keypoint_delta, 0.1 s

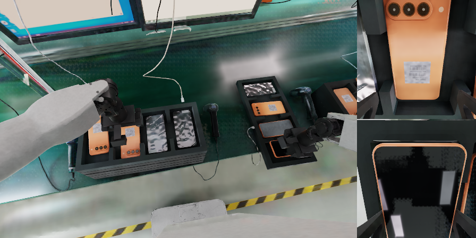R 473 745 237, -12 99 -1, -15 0 99, 75. L -203 603 275, 0 100 1, -99 0 -15, 89. Base. Head -9 63. Camera 803, -1 89 45, 100 1 0

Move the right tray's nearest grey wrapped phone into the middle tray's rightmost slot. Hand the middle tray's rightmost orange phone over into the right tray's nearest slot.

R502503502495500538507502458 L500500500496500499504500501 B500500500
